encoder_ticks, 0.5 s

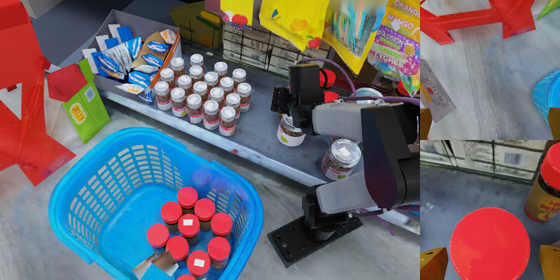R joints -16 72 25 7 16 12, 300 -444 91, 63 -47 -62, -59 -80 1, 71. L joints 12 77 99 -82 6 12, 279 349 323, 50 -1 -87, -3 -100 -1, 93. Camera -119 20 735, 51 -26 -82, -45 -89 0
1863,2863,2327,2131,2230,2188,71,2180,2922,3169,1110,2119,2182,93

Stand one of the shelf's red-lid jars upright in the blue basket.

1863,2864,2345,2142,2225,2188,30,2180,2922,3169,1110,2119,2182,93
